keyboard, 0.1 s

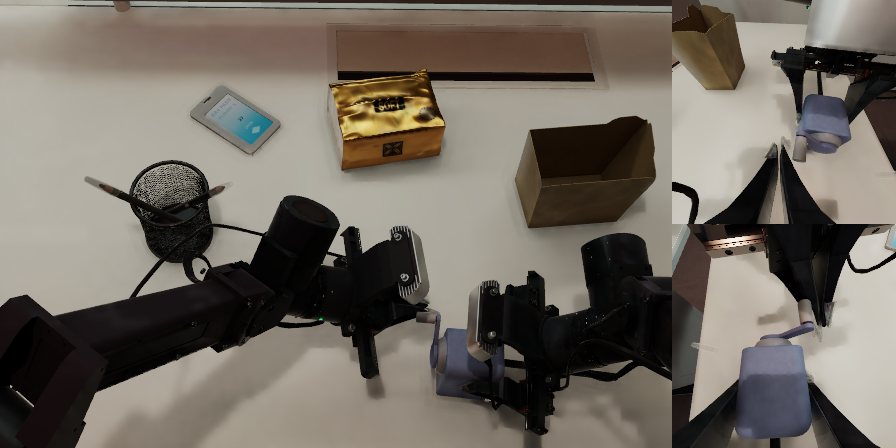R 180 816 299, -70 71 8, 13 2 99, 57. L 117 798 352, 87 48 8, 10 -1 -99, 5. Camera 866, 3 87 50, 100 -3 0

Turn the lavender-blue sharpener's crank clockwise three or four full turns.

R> x12 L> a1 r8 s13 x1
